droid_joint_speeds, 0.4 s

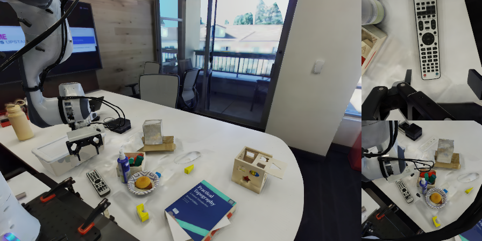R joints 0 22 20 -150 -37 167 -13, 360 189 160, -1 -1 -100, -92 40 0, 75. Camera -12 -520 669, 78 44 -43, 49 -87 0

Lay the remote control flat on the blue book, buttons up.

[0.34, 0.30, -0.49, 0.10, -0.36, 0.27, 0.22, 0.14]
